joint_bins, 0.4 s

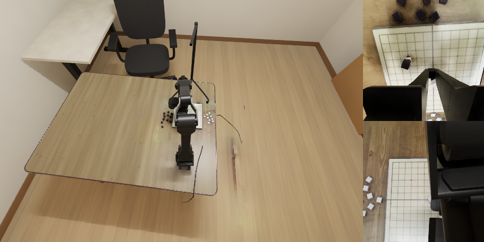R joints 6 100 68 -58 0 -81, 307 34 55, 0 0 -100, 100 -4 0, 8. Camera -199 3 865, 48 4 -88, 9 -100 0

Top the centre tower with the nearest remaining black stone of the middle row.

115 132 134 124 128 127 12
